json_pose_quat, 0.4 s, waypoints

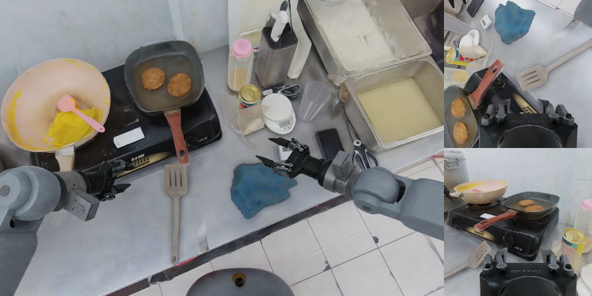R 468 -47 232, 54 73 -42, 79 -61 -5, 61. L 398 307 244, 36 -38 -85, -76 42 -50, 51. Camera 154 81 1064, 36 -1 -93, -3 -100 0
{"right": {"position": [0.468, -0.047, 0.232], "rotation": [0.256, -0.762, -0.359, -0.474], "gripper": 0.061}, "left": {"position": [0.398, 0.307, 0.244], "rotation": [0.064, -0.471, 0.839, -0.265], "gripper": 0.051}}

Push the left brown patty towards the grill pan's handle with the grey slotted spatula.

{"right": {"position": [0.476, -0.082, 0.264], "rotation": [0.256, -0.754, -0.398, -0.456]}, "left": {"position": [0.391, 0.286, 0.215], "rotation": [0.073, -0.392, 0.891, -0.218]}}
